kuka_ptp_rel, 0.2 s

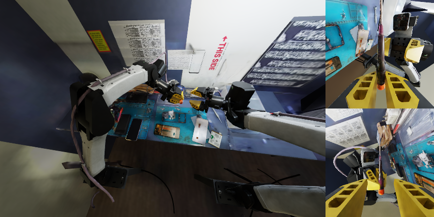R joints 11 97 48 31 -56 91, 383 -96 181, 37 91 -17, -34 -4 -94, 48. L joints -26 129 116 -62 66 -37, 362 -36 187, -30 -86 -40, 21 -47 86, 11. Camera 76 5 554, 52 10 -85, 10 -99 -5

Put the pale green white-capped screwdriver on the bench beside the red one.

R: PTP_REL {A1 0.05, A2 0.25, A3 0.02, A4 -0.03, A5 0.07, A6 0.09}
R: GRIP(48.5)
L: PTP_REL {A1 -0.03, A2 0.19, A3 0.21, A4 0.02, A5 -0.01, A6 -0.10}
L: GRIP(0.0)
